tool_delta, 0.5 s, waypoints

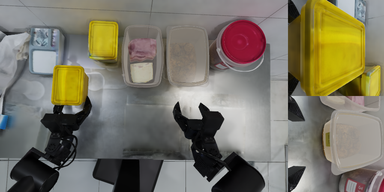R 214 616 14, 4 73 69, 100 0 -5, 89. L -275 685 51, 3 54 84, 100 1 -4, 96. Camera 699, 4 100 7, 100 -4 0

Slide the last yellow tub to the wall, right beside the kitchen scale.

R500500500500500500501 L580503611507502495464
